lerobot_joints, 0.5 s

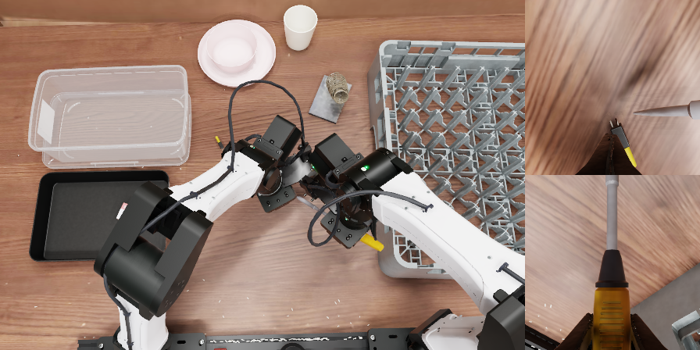R joints 33 89 63 -70 0 -9, 210 -115 116, -4 -5 -100, 69 -73 1, 19. L joints -35 113 68 -32 6 30, 314 6 27, 12 -23 -97, -91 -41 -2, 0. Camera 33 42 910, 34 0 -94, -2 -100 0
{"right_j1.pos": 33.5, "right_j2.pos": 88.6, "right_j3.pos": 63.4, "right_j4.pos": -69.7, "right_j5.pos": 0.5, "right_j6.pos": -9.4, "right_grip.pos": 20, "left_j1.pos": -35.3, "left_j2.pos": 112.9, "left_j3.pos": 68.5, "left_j4.pos": -32.2, "left_j5.pos": 5.7, "left_j6.pos": 30.0, "left_grip.pos": 0}

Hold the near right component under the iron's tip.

{"right_j1.pos": 34.1, "right_j2.pos": 88.7, "right_j3.pos": 63.5, "right_j4.pos": -69.3, "right_j5.pos": -0.1, "right_j6.pos": -8.4, "right_grip.pos": 0, "left_j1.pos": -35.7, "left_j2.pos": 110.2, "left_j3.pos": 67.4, "left_j4.pos": -31.9, "left_j5.pos": 6.3, "left_j6.pos": 29.5, "left_grip.pos": 0}
